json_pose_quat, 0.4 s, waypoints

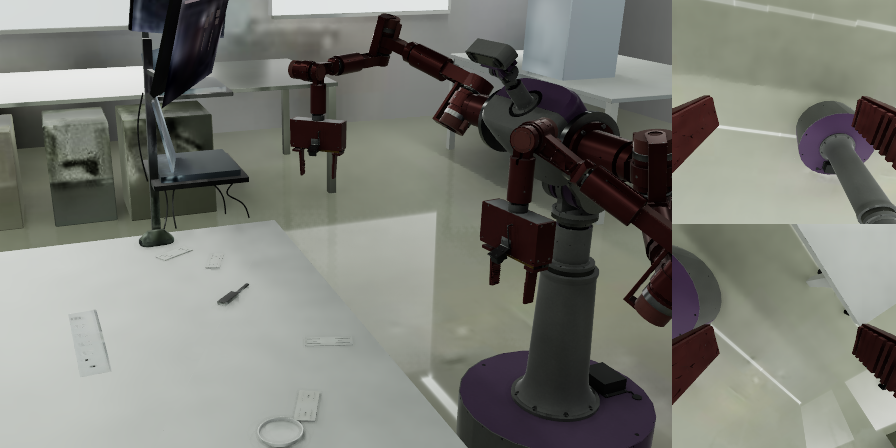R 545 -507 191, 1 1 -100, 73 -69 0, 92. L 512 430 204, 1 1 -100, 9 -100 -1, 92. Base. Camera 1378 1586 848, -37 -86 -34, -92 39 0
{"right": {"position": [0.545, -0.507, 0.191], "rotation": [0.001, -0.918, -0.396, -0.008], "gripper": 0.092}, "left": {"position": [0.512, 0.430, 0.204], "rotation": [0.005, -0.999, -0.044, -0.007], "gripper": 0.092}, "base": [0.000, 0.000, 0.000]}

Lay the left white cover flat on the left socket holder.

{"right": {"rotation": [0.001, -0.919, -0.395, -0.008]}, "left": {"rotation": [0.005, -0.999, -0.043, -0.008]}, "base": [0.019, -0.008, 0.008]}
